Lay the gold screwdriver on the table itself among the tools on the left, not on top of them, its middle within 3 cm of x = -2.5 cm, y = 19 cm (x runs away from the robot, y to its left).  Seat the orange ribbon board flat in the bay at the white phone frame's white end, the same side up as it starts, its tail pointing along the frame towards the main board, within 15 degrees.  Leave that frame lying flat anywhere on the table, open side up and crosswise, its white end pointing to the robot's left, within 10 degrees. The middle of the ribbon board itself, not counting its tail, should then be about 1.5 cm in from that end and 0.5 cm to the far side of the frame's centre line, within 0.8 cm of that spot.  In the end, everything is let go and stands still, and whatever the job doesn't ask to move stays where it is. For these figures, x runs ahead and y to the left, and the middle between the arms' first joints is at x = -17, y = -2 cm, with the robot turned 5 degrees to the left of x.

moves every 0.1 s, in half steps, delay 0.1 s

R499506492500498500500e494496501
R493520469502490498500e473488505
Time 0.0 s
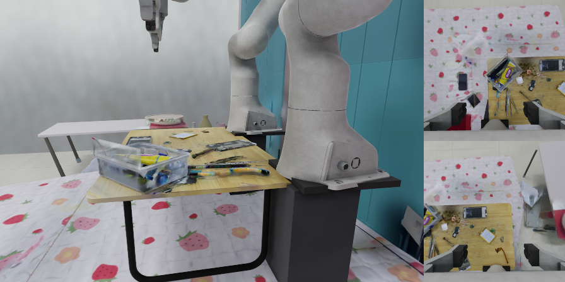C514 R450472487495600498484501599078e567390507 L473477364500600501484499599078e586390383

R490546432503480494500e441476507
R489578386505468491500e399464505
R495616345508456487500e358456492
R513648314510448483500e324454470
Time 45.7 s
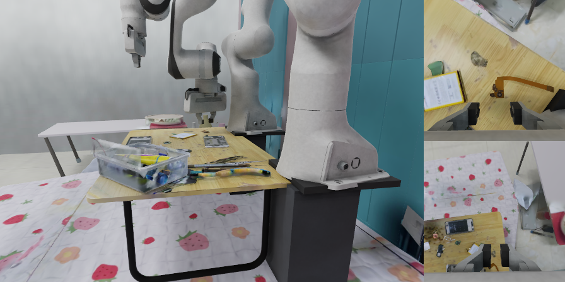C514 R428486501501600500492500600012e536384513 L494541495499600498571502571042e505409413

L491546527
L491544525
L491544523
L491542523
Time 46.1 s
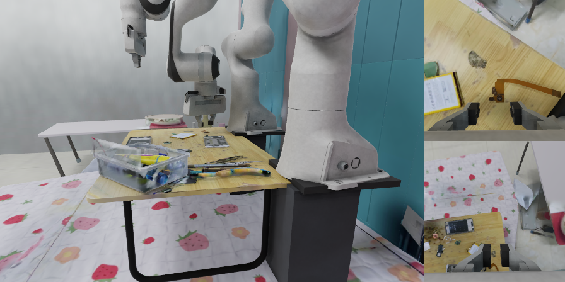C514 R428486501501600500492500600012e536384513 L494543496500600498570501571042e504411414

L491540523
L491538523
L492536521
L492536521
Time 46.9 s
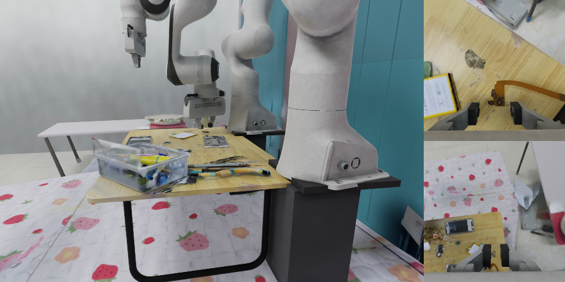C514 R428486501501600500492500600012e536384513 L494546496501600498570501571042e503413416

L492530519
L492530519
L494530517
L499526512
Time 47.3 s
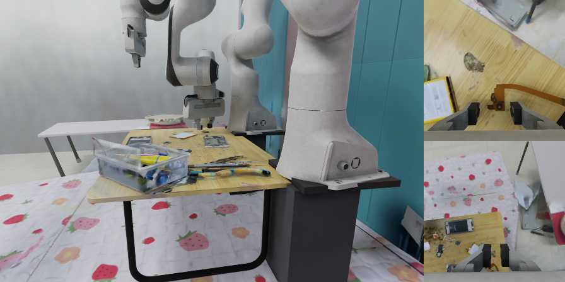C514 R428486501501600500492500600012e536384513 L493547497500600499571501571042e502414416

L501518506
L502506502
L500500500
hold
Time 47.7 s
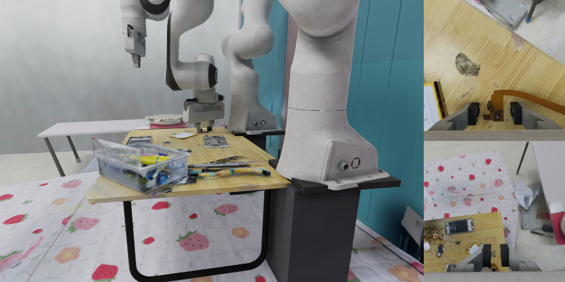C514 R428486501501600500492500600012e536384513 L493550498500600500571500571042e500417418

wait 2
L500502500
hold
L500502500500500500495
L500502500500500500495
L500504498500500500494
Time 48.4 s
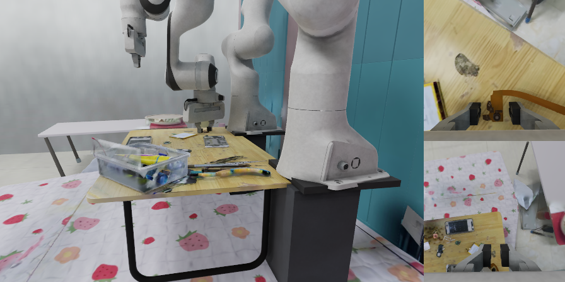C514 R428486501501600500492500600012e536384513 L493550499500600500571500570036e500417418

L497498494500498500494
L497498494500498500495
L499498494498500500494
L501498494498500500495
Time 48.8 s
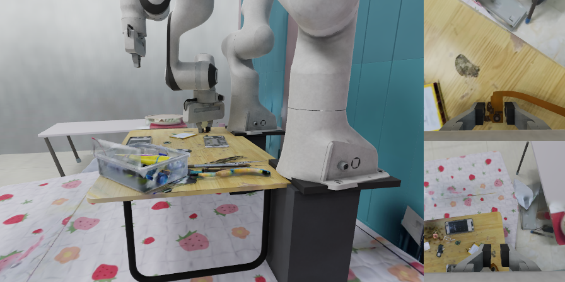C514 R428486501501600500492500600012e536384513 L493550499500600500571500571026e500417418

L501498494498500500494
L503498494498500498494
L503498494498500498495
L503498494498500498494
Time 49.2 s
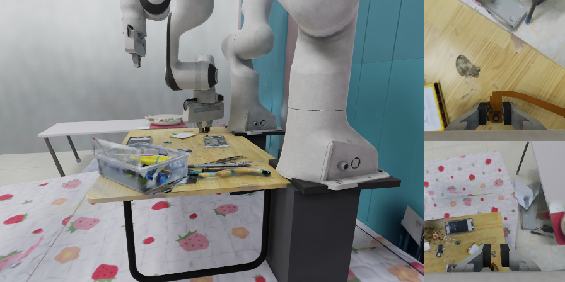C514 R428486501501600500492500600012e536384513 L493550499500600500571500571019e500417418

L503498494498500498507
L503498494
L503498494
L503498494
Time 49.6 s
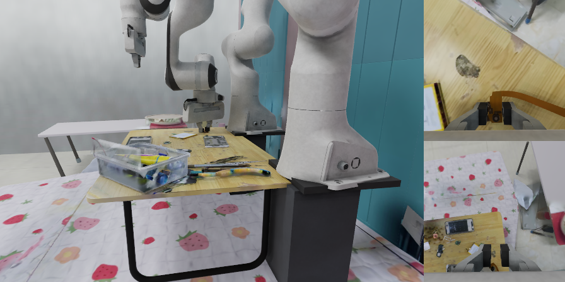C514 R428486501501600500492500600012e536384513 L493550499500600500571500571019e500417418

L503498494
L503498494
L503498494
L502498496
L502498496
hold
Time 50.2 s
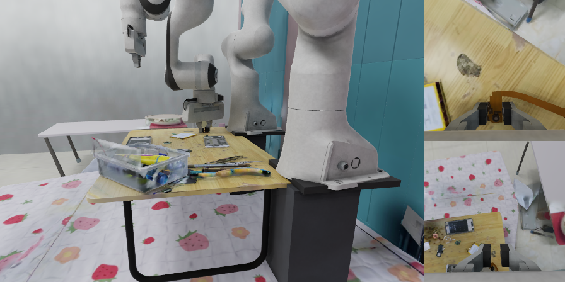C514 R428486501501600500492500600012e536384513 L493550498500600499571500571019e500417417

hold
hold
hold
hold
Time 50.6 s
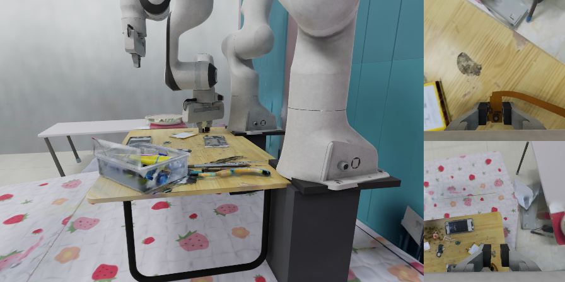C514 R428486501501600500492500600012e536384513 L493550498501600499571500571019e500417417

L502470500
L500444500
L499426490502498502500
L495416477499496506500
L497424451499484508500
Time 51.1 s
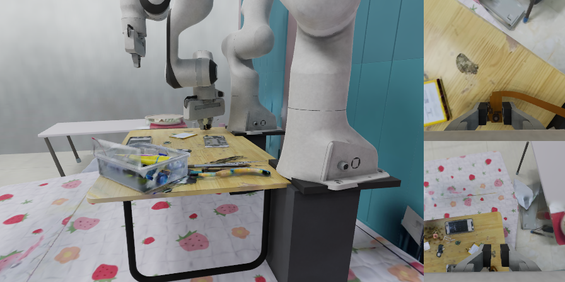C514 R428486501501600500492500600012e536384513 L494546499504600501570497571019e500415415

L502438432497472510500
L506454414497460510500
L511466407499454508500
L511472403501452508500
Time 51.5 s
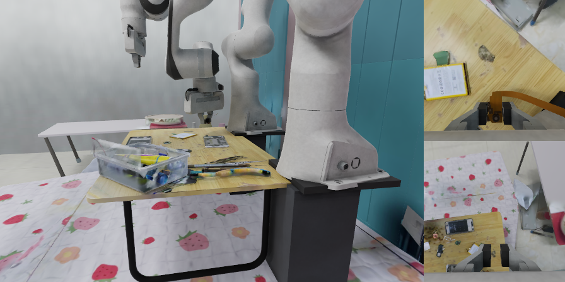C514 R428486501501600500492500600012e536384513 L495540491504600499560499580019e504408409

L509474400501450508500
L507474400501450510500
L507474402501450510500
L507474404503450510500
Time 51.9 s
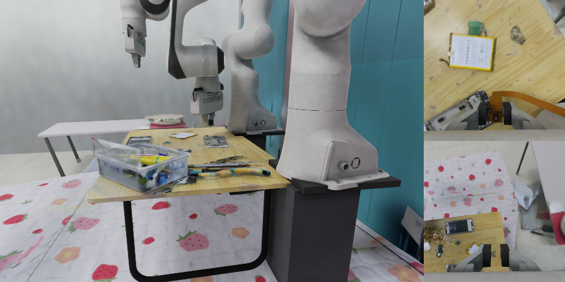C514 R428486501501600500492500600012e536384513 L498539477505600498540500592019e509401404

L505472404503450510500
L505474404503450510500
L505474404501450512500
L505480406501450512500
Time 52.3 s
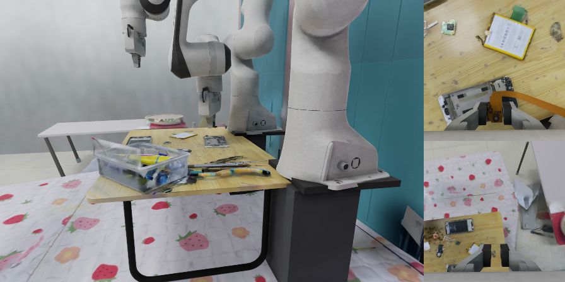C514 R428486501501600500492500600012e536384513 L500539465505600499520500598019e514396400

L504484410501452512500
L503494418503466510500
L502498432503480510500
L500502446503490510500
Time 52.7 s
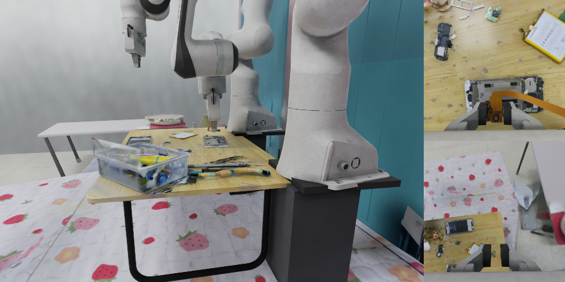C514 R428486501501600500492500600012e536384513 L502540449504600498497502600019e520393397

L499496470503496510500
L498496482503498510500
L499496488505500511500
L497498488505500509500
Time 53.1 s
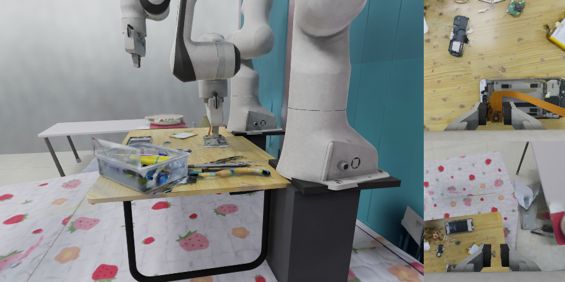C514 R428486501501600500492500600012e536384513 L503542442504600498494502600019e520393397

L499498488505500509500
L501500490503500506500
L501500492503500506500
L501502494504500504500
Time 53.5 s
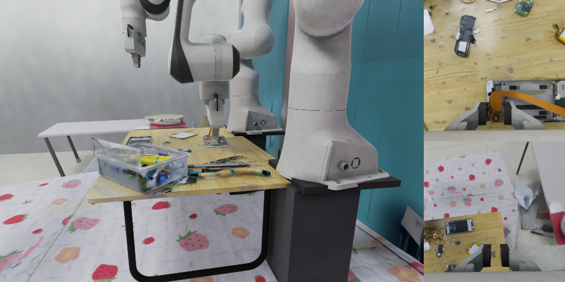C514 R428486501501600500492500600012e536384513 L503543439502600498494502600019e519393397

L500502496506500505500
L500502502506500505500
L501500506506498503500
L503500510
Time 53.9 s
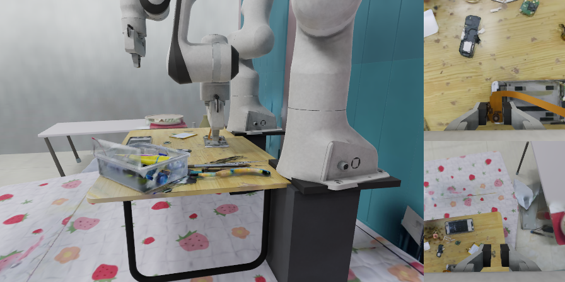C514 R428486501501600500492500600012e536384513 L503544437501600498494502600019e519393398

L503500510
L501500510
L501500510
L501500508
